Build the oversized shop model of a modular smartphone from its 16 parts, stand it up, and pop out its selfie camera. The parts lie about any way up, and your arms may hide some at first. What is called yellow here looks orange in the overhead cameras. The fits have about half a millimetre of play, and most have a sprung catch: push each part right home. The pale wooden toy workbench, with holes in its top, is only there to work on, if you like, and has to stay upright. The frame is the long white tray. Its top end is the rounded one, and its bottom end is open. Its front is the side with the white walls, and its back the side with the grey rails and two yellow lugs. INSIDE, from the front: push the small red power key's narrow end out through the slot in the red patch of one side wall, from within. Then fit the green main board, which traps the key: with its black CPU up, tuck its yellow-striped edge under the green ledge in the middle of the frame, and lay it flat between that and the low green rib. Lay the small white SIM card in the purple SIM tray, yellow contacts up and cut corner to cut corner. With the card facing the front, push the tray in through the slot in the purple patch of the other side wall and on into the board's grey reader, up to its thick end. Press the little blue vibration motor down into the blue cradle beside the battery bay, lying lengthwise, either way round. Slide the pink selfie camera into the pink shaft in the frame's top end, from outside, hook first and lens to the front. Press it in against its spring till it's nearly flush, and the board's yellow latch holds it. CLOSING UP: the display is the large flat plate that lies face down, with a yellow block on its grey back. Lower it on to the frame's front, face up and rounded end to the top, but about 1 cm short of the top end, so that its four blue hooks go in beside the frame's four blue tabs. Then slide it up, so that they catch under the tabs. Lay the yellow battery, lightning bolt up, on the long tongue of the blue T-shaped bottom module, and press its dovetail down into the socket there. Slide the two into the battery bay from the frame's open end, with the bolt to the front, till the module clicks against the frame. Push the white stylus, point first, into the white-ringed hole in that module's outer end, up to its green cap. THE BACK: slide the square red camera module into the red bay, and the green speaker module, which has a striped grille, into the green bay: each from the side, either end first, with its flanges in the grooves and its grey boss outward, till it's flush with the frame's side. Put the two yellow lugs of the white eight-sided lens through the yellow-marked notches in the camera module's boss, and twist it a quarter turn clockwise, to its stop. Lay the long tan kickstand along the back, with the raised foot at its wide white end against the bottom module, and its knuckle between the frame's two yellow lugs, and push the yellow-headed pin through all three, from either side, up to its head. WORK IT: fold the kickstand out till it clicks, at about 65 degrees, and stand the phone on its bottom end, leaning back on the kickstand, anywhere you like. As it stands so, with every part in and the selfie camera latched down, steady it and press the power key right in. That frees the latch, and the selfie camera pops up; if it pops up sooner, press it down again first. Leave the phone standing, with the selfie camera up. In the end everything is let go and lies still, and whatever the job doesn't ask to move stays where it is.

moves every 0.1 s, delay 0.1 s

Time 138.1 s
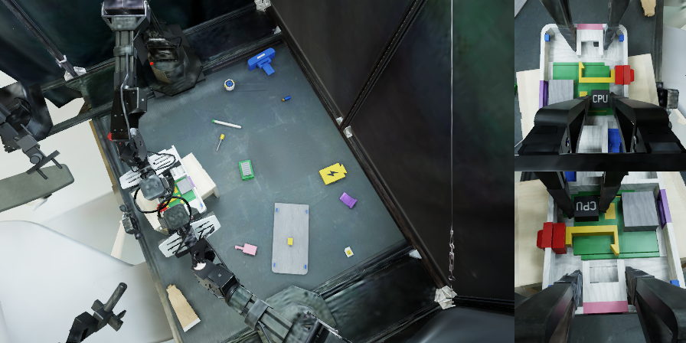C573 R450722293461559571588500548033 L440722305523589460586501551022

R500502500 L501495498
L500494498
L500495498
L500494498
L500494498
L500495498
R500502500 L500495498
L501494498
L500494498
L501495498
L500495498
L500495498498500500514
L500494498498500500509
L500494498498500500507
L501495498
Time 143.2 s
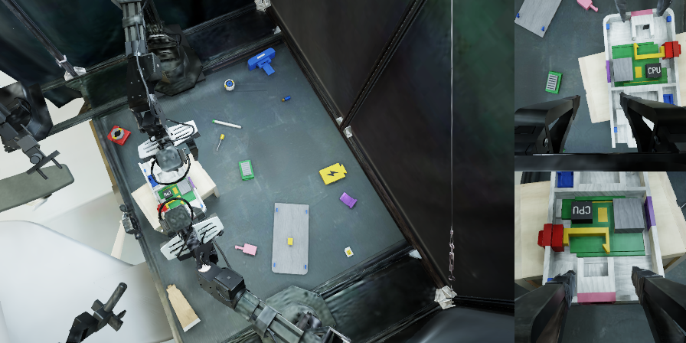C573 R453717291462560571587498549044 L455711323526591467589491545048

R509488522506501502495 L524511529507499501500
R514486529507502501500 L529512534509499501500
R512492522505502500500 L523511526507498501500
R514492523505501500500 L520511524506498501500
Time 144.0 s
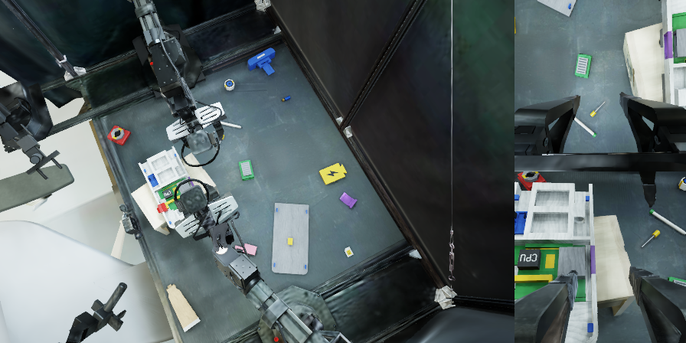C573 R463710307462548579588492547040 L471713339526594478589485543048

R523500523504499497500 L521516529507498504500
R530500528504500496500 L527516534508497504500
R524503521502501497500 L520514527506497503500
R524507517501500497500 L520515526505497504500
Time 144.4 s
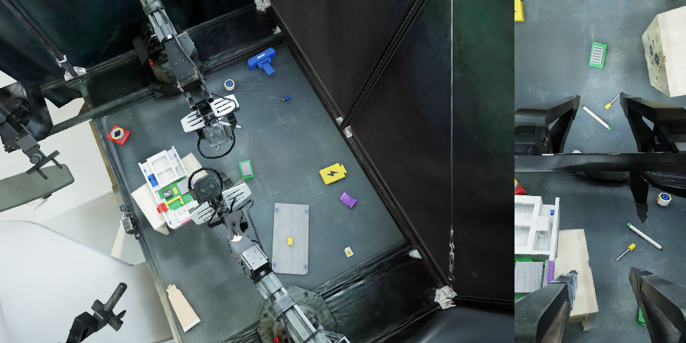C573 R471708315464545582588487546040 L479716347525595483589484542048

R526508517501499496500 L521517528506498504500
R534509520501500495500 L526520534506497505500
R524509514499501497500 L518517526505497504500
R525512510498501496500 L515518522505497505500
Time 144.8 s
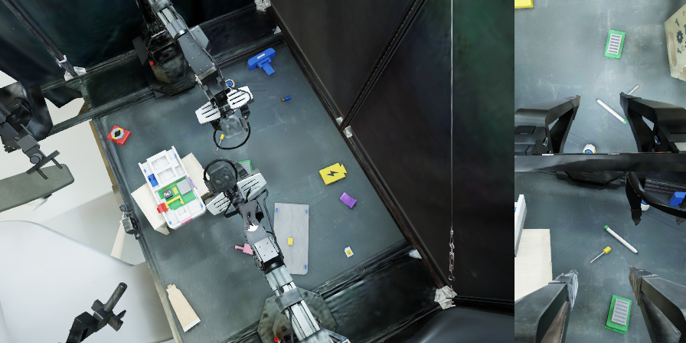C573 R481708321465544583586481547040 L487718355524596487589484542048

R528514508497499495500 L516521523505498506500
R539516511497500494500 L520522527506497506500
R531513509497501496500 L515520523505496505500
R530516505495501496500 L515521523504497506500
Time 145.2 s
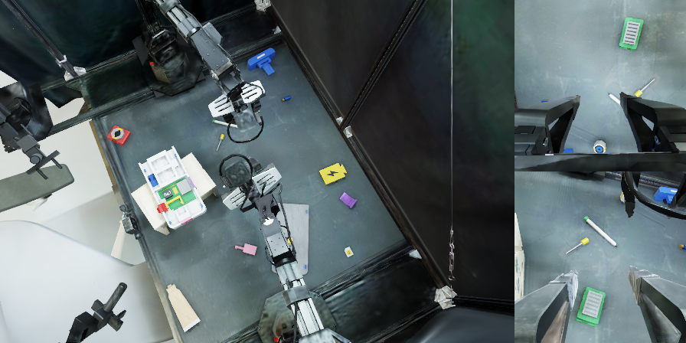C573 R491709324467546583584475547040 L494721362521597491589485542048

R532518502494500495500 L517522525504498506500
R540519503494500494500 L523525532505496507500
R532517502495501496500 L517520524504496506500
R530518499494502497500 L515520523503497506500
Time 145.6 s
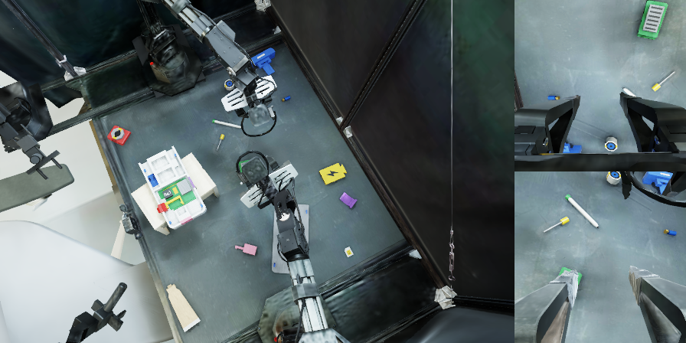C573 R503713325470551581582472549040 L501726370518598495589486543048

R532520495492502496500 L517521522502498506500
R538521494491502496500 L522521525502498505500
R531518496493502497500 L517517520502497504500
R529517494493502498500 L517518521501497505500
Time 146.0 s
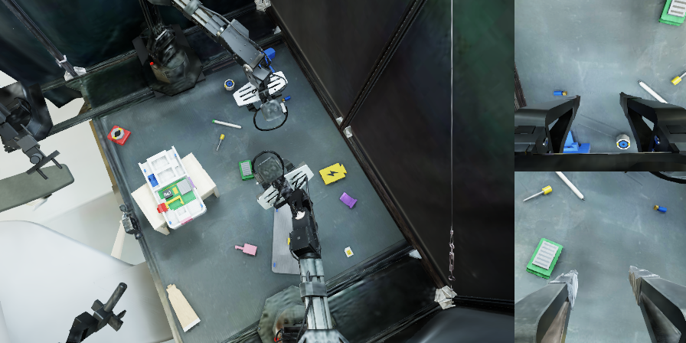C573 R514717324474558577581469550040 L507730377514599498589489543048

R529520491492501498500 L520521523501498506500
R535521489491503497500 L525524529501497506500
R526517492493503498500 L518518522500497505500
R524517489492503499500 L517518521500498505500
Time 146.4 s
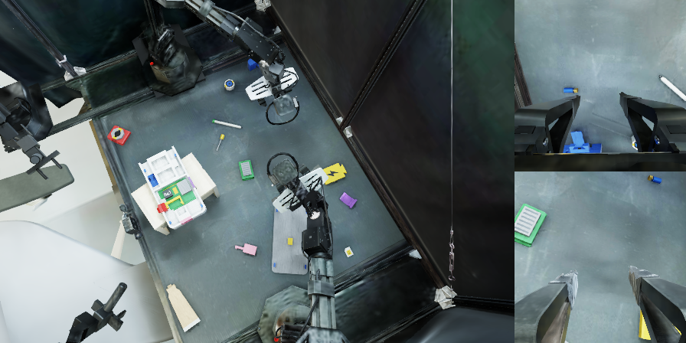C573 R524721321477564573580469552040 L514736385510600499590492543048

R527519485490502499500 L519521521500499506500
R535522482489504499500 L522524527500498506500
R527517487492504500500 L516519522500497505500
R525516485492504500500 L512519518500497504500
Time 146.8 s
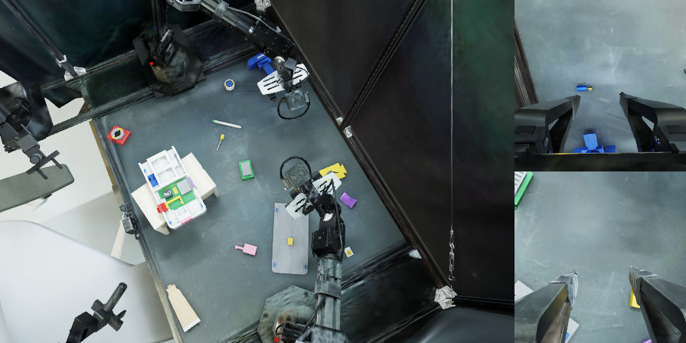C573 R534725316481571567579470553040 L522741392506600499590495543048

R526519480490504500500 L509521514500499504500
R532521476488504500500 L510522515499499504500
R525517482491504500500 L507518514499498504500
R523516480491504501500 L503515510499497503500
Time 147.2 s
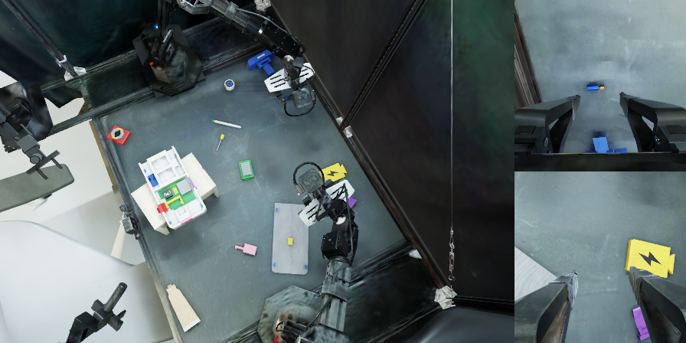C573 R543729310485578560580473554040 L526746397503600500590497542048

R524517477490505501500 L500514505499498502500
R527518473488506501500 L499514504
R527518470488506501500 L497512503500498503500
R525517468488505501500 L495510504500498504500
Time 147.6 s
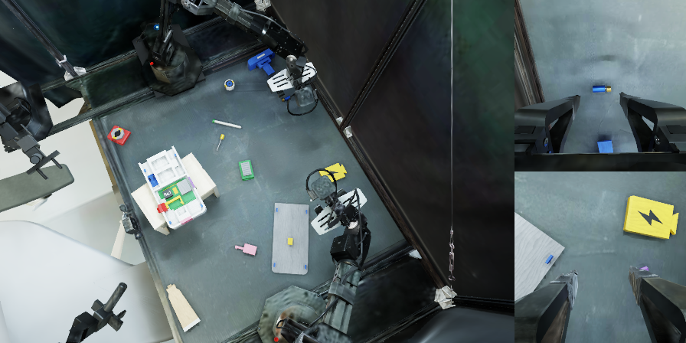C573 R552733302489585552581478554040 L528748398504600499590497543048

R525517467488506502500 L495509504500498504500
R518514476490505502500 L496508503500498503500
R515514475490505503500 L496507503500498503500
R516514470489506503500 L496507503499498502500
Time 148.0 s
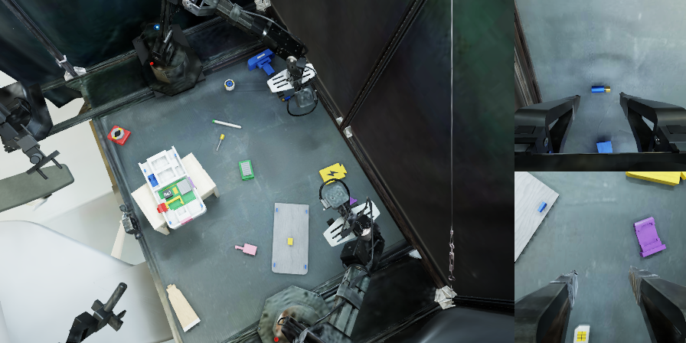C573 R560737291492591541583483553040 L527749398503600499590498543048

R521513465488507502500 L496506503
R516511474491506502500 L496507504500498503500
R512511472491505503500 L495506504500498503500
R511512470490505504500 L495507504500498503500
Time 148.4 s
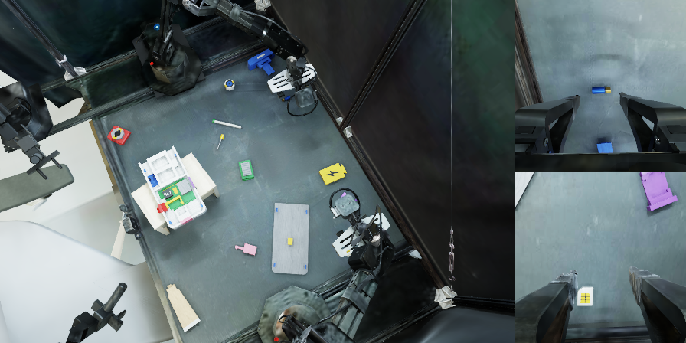C573 R567739281495595531586489550040 L527749398503600499590498543048

R511512470490506504500 L496506504
R509510474492506503500 L496506504
R505509483494504503500 L496506504500498503500
R502511487495504503500 L496506504500498503500
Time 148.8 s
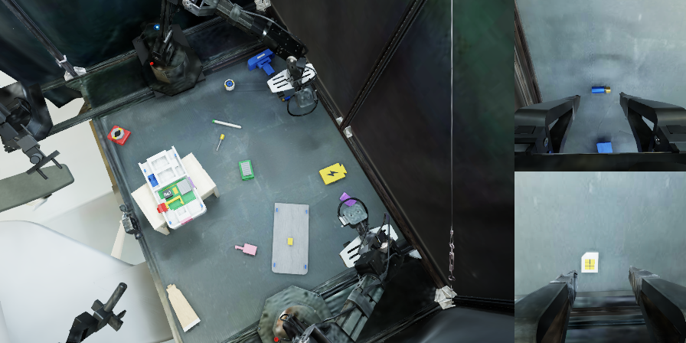C573 R571741272495597522588494547040 L527749398503600499590498543048

R500514489496504503500 L496507504500498503500
R501514490497503503500 L497506504
R500513491497503503500 L497506504
R500512493497503503500 L497506503
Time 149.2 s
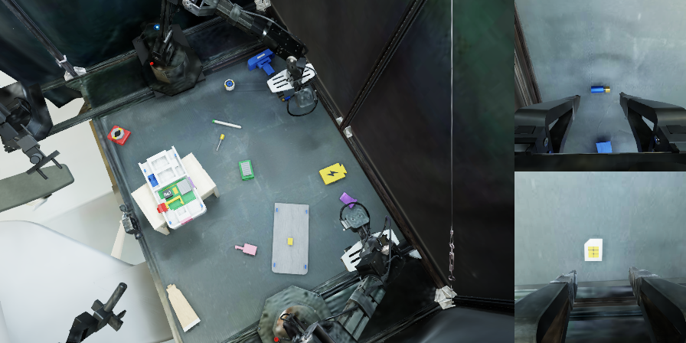C573 R572743269495598518589496545040 L527749398502600499590498543048

R500510495498502503500 L497506504
R498510497499502503500 L497506504
R497512499499502502500 L496506504
R496513500499502502500 L496507504
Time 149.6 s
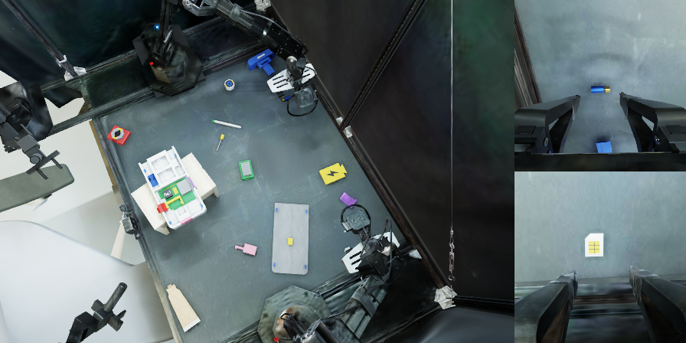C573 R573745267495599516590497544040 L527749398502600499590498543048

R497510501 L497506503
R497508501 L497506504
R495506500499501503500 L497506504
R495506500500501503500 L497506504
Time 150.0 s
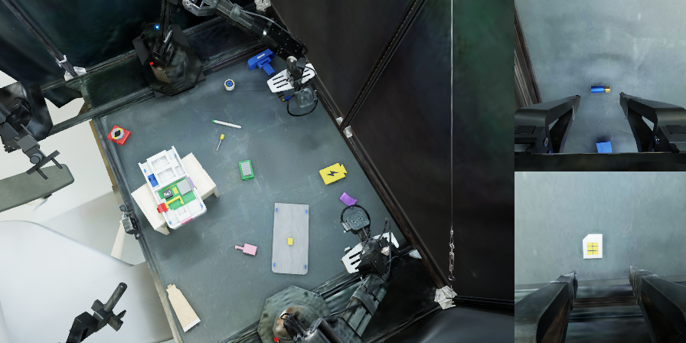C573 R573746267495599516590497544040 L527749398502600499590498543048

R495505500 L497506504
R496505501 L497506504
R496505501 L496506504
R496505501 L497506504
R496505500 L496507504
R496505500 L497506504
R496505500 L497506504
R496505501 L497507504
R496505500 L497506503
R495511501 L497511504500500502500
R495516501500502503500 L497516505500502502500
R494520501500502503500 L497521506500504503500
R494521500501502503500 L495524506500503504500
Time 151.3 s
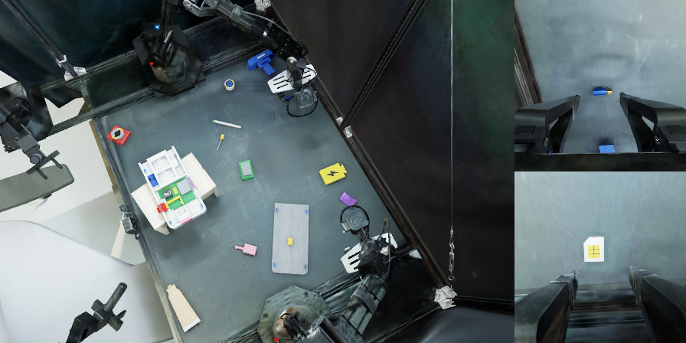C573 R573749267495598516590498543040 L528750397504600499592497540048

R494520501 L494522506500501503500
R495517500 L493519507500501503500
R494514500 L492517507500501504500
R495513500 L493516506500499504500
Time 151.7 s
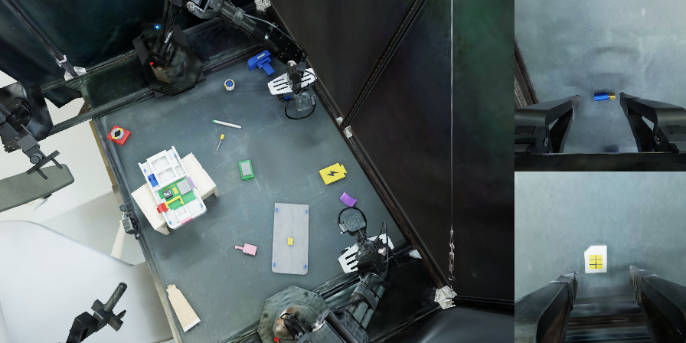C573 R572754267495598518591497542040 L528755398504600498593497536048

R495514500 L493516507500498504500
R495514501 L493516506500498503500
R494512501 L493514505500498503500
R494509500 L492513506500498504500
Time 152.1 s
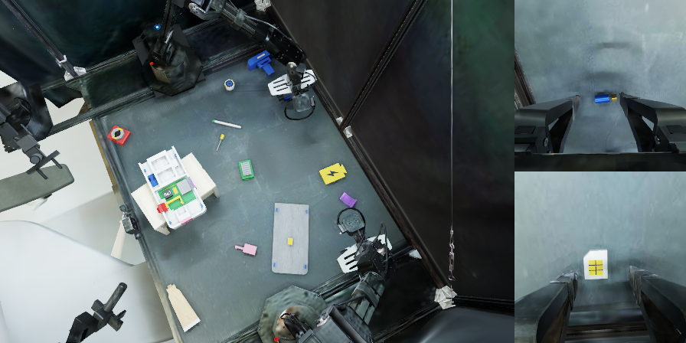C573 R573757268495598518591497542040 L529757398504600498594497535048

R493508500 L492512505500498504500
R494507500 L492510506500498504500
R494506501 L492510505500498504500
R494506500 L492510505500498503500
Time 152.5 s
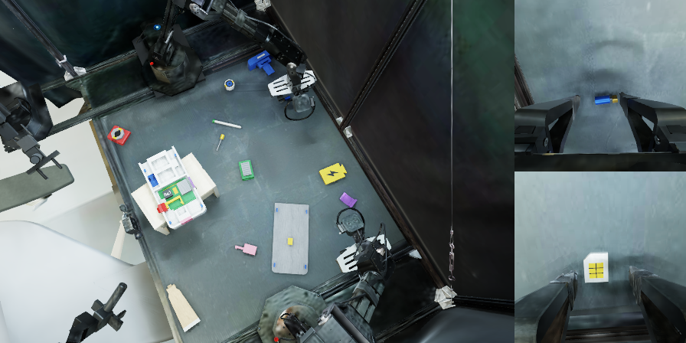C573 R572758268495598518591497542040 L529758398504600498594497535048

R494506499 L492509505500498503500
R494505500 L492509504500498504500
R494505500 L492508504500498504500
R494506499 L493509505501498504500
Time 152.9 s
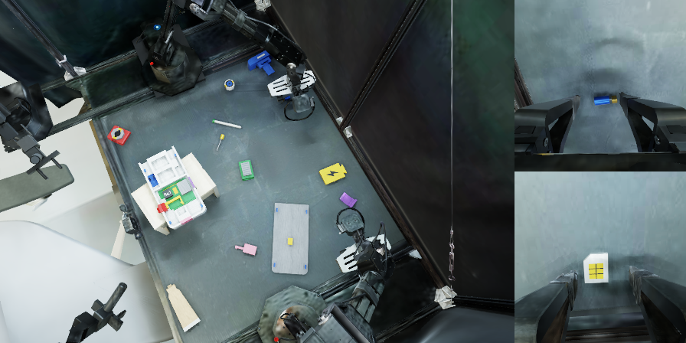C573 R572758268495598518591497542040 L528758398503600498594497535048

R494506499 L494508505500498503500
R494505500 L494508505500498503500
R494505500 L494507503500498503500
R494505500 L494507504500498503500
R495505500 L494507504500498503500
R495505500 L494507504500498503500
R495505500 L494507504500498503500
R494505500 L494507505500498503500
R494505500 L494507504500498503500
R495504500 L494507504500498503500
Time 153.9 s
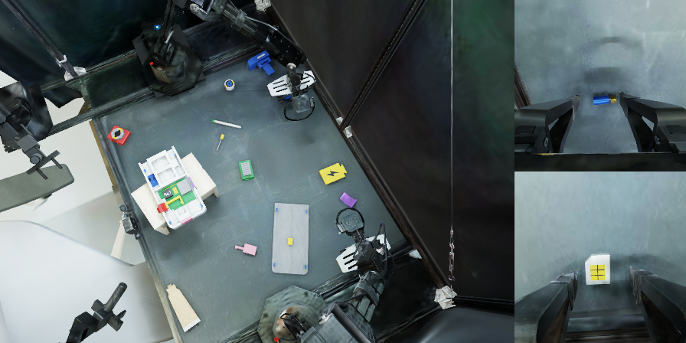C573 R572758268494598518591498541040 L528758398503600499594498535048

R496503500 L494507505500498503500
R497503500 L494507504500498503500
R496503500 L494507504500498503500
R496503500 L494507505500498503500
R496503500 L494507504500498503500
R497503500 L494507504500498503500
R496503500 L494507504500498503500
R497503499 L495507504500498503500
R496503500 L494507505500498503500
R497503500 L494507504500498503500
R496503500 L495506504
R496503500 L495507505500498503500
R496504500 L494508504500498503500
R495505499 L493509505500498503500
R495505499 L491511506500498503500
R494506500 L490513508500498503500
R494505500 L490513507500498503500
